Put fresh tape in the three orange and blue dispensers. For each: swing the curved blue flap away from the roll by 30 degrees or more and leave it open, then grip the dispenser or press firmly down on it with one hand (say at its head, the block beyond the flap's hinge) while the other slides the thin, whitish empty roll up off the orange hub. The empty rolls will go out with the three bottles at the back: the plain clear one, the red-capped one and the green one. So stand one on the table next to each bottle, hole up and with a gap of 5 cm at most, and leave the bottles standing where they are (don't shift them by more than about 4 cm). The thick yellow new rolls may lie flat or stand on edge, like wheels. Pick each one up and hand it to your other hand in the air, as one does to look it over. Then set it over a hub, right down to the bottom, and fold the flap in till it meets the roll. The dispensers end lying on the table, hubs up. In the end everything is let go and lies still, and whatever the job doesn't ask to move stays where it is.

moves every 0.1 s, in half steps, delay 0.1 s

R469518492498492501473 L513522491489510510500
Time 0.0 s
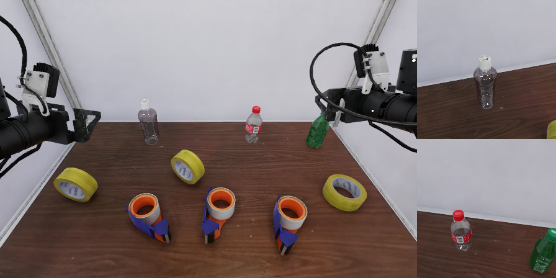C539 R573564364484533593598498518093 L426568356522528593597502476093

R439536487493484502473 L525542481477518517500
R397560475489476503482 L543572469462532530500
R372570468488472505500 L557586461451542539500
R359574461490472506500 L570588451446552544500
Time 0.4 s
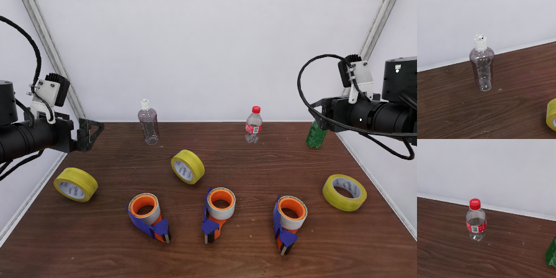C539 R563570361475537589596499528066 L428576354525542588595506470093

R362572460492478506500 L574588444443556546500
R365564454494482507500 L571594439441558547500
R365558452496484507500 L567598436439558549500
R370556450498486508500 L566598434439558549500
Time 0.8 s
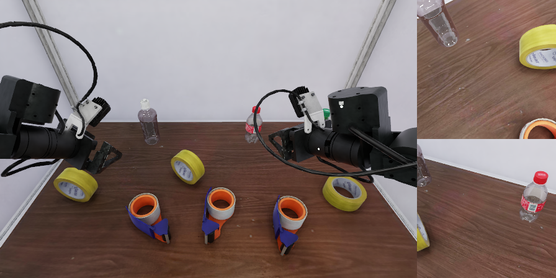C539 R539584352459545579589501545066 L438592348531571564583513445093

R371556446498488508500 L564596433439558547500
R374556442498488508500 L557588434442556543500
R373554438498490508500 L553580437444552542500
R376552434500490508500 L542562445453544534500
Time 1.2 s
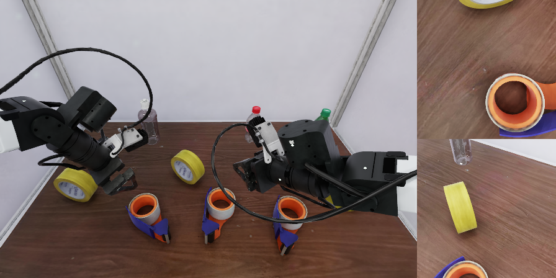C539 R518597340450550571582502557066 L448608341523592530563510423093

R375550432500490510500 L535546451460538527500
R375544430501490511500 L519520464473526516500
R373536430501490513500 L511500474486518507500
R375530430502490515500 L506488483491510502500
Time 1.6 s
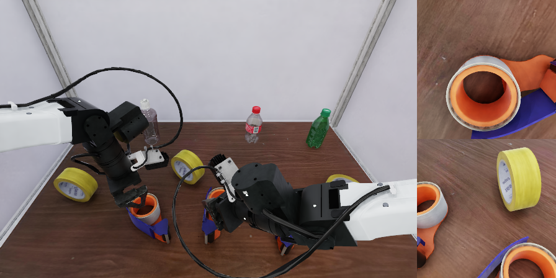C539 R499612326444555562575502566066 L453618336513599510549502413093

R381532430501490515500 L507484487496508499500
R401524443501494513500 L509484488497508497500
R416516455501496513500 L511484490497506497500
R445494480503502513500 L508486492497506497500
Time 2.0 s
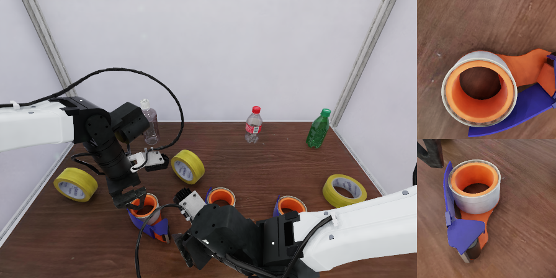C539 R483622313438556555568503573066 L453618335512599508547501412093

R467480498505504514500 L506490493
R483472510505506514500 L501498496
R487472511503508511500 L499502496
R489474510503508511500
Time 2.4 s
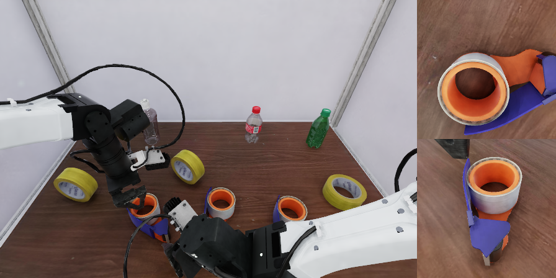C539 R479623311436555554566504575066 L454616334513599506545500411093

R489476510504506509500
R490478508502506509500
R490484506502504507500
R495490503
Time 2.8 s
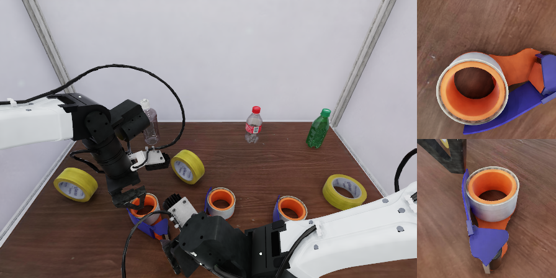C539 R478621312436552556568506573066 L454616334513599506545499411093

hold
R500504498
R501504496
R501506496
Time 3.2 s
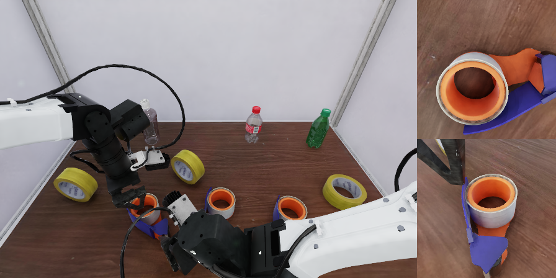C539 R477620312436551557569506572066 L454616334513599506545499411093

R501504496
R500504498
R500504498
R502504500
R502504499
R502504500
R502504500 L512526517
R502504499 L525550533
R500504498 L531570543
R502504499 L531580543500502500500
R500504498 L523570532
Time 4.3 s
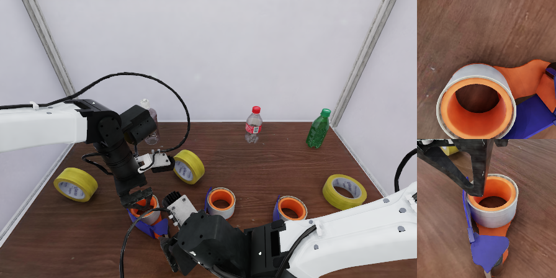C539 R477620312436551557569506572066 L456622337512599505545499411093

R502504500 L514560520
R502504499 L502554509
L496550501
L479538495
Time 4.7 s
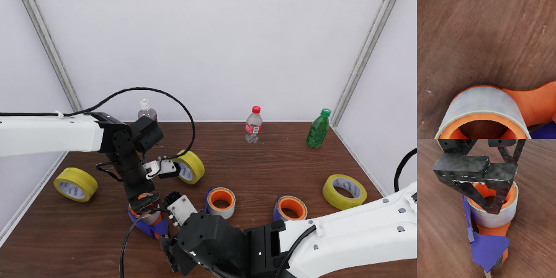C539 R477620312436551557569506572066 L458631339513599506545499411093

L464528487
L449520481
L443508480
L446498478505500497500
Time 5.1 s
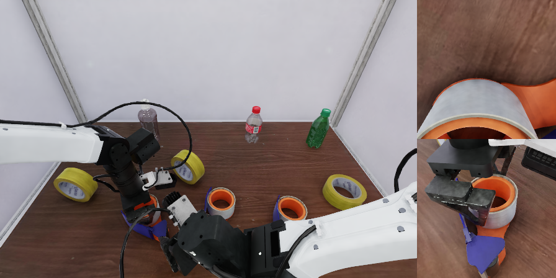C539 R477620312436551557569506572066 L454637335512599504544498410093

L453498474505500497500
L472490481
L480482489
R473510518495498488500 L489454501503502495500
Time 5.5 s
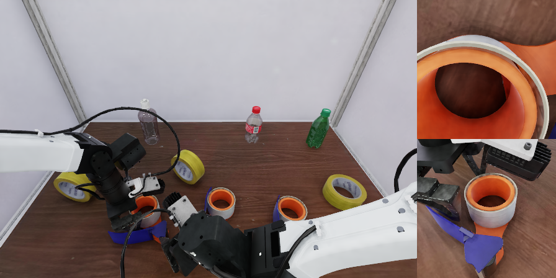C539 R478620312436551557569506572066 L448637331512599505544499410093

R450520537491498477500 L489434501503502495500
R436534550488500472500 L494434507510506478500
R447544555487500470500 L502440517515512463500
R484558541490500473500 L505464520520518445500
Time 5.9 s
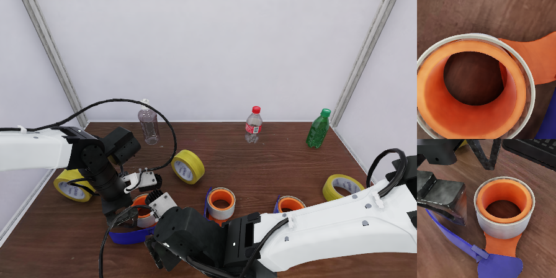C539 R468623315438557555569504573066 L447631332517598508543500410093

R500562525493500480500 L509488521522524435500
R508558510497498487500 L518504519525528434500
R504546509499498494500 L529500526528528435500
R501528511 L536506528527524447500
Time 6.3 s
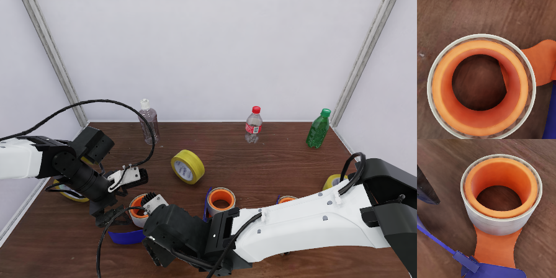C539 R467633318445565552569500572066 L445631333541590512538495407093

R500514510 L536514528524520461500
R499500512 L539524524519514474500
R497496512 L538536522513508482500
R499496512 L540534520507504489500
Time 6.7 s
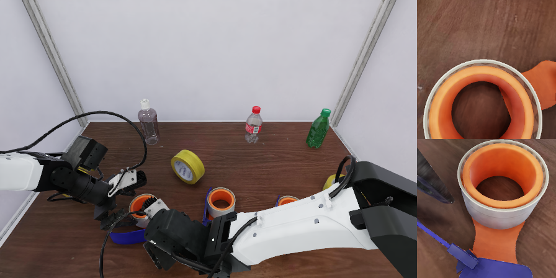C539 R468635318445566552569500573066 L449635335556581516530498405093

R501498513 L545524519506502491500
R501498513 L537510515504502491500
R501500511 L523500514504498493500
R502500507 L509496515503496495500
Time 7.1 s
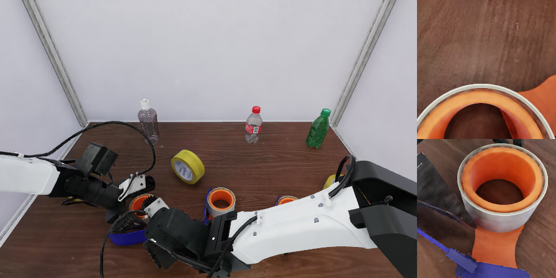C539 R467635319445565552568500573066 L454639336558580516527499404093

L505496512
L504498509
L504498507
L503498505
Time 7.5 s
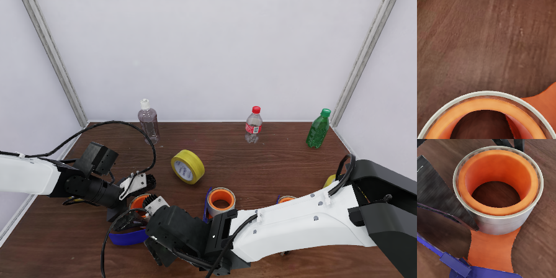C539 R467635319445565552569500573066 L455639337559579517528500404093

L501500502
hold
hold
hold
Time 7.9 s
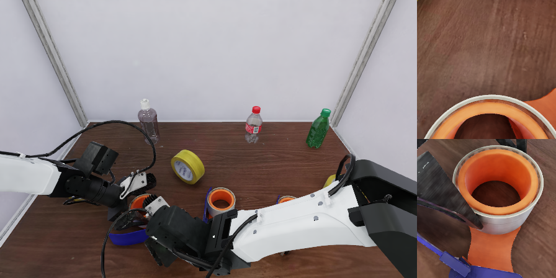C539 R468635319445565552569500573066 L455639338560578518529500404093

hold
hold
R498500500500500500460 L500500500498502500479
R500500500500500500460 L500500500498502500479
R500500500500500500471 L500500500498502500485
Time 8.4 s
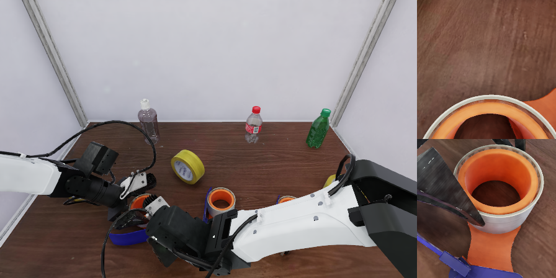C539 R468635319445565552569500573048 L455639338560578518529499404083

R498500500500500500482 L500500502500500500494
R498500500500500500481 L500500500500500500494
R499500498500500500481 L500500500500500500494
L500500500500500500504
hold
L500482500
L500464500
L500450500
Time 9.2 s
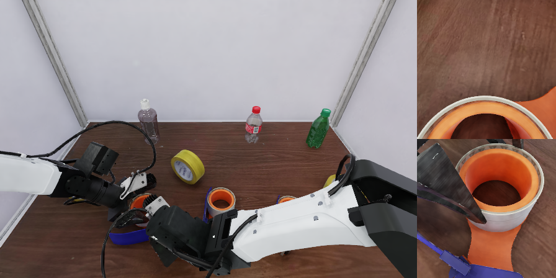C539 R468635320445565552569500573043 L455639338560578517529499404079

L501440502
L502438500
L500444500
L500452498
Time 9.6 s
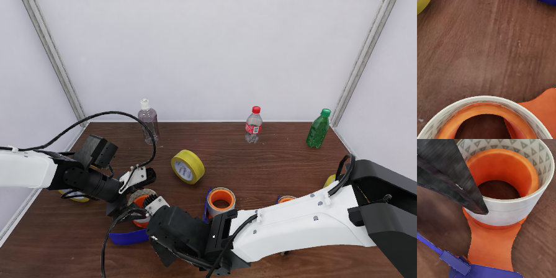C539 R468635320445565552569500573043 L455634338559579516529498404079

L498456500
L500458500
L500458500
L502456500
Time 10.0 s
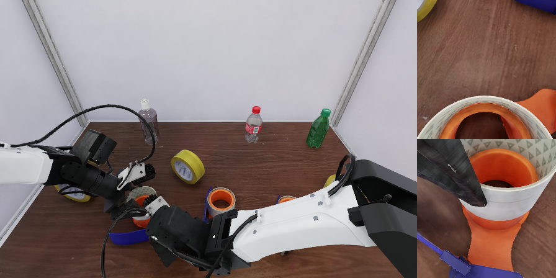C539 R468635320445565552569500573043 L455630338559579515529497404079

L502460500505500497500
L501464502507500498500
L500470502507500498500
L500474500507500498500
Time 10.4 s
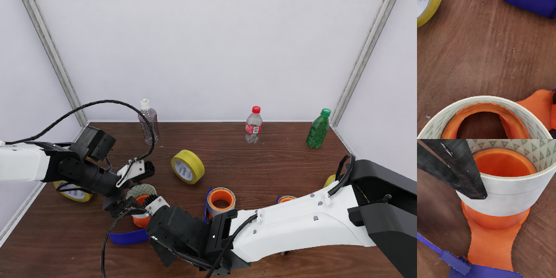C539 R468635320445565552569500573043 L455628338559579515529497404079

L501474502507500498500
L501474502507500498500
L501478504505500497500
L501484504
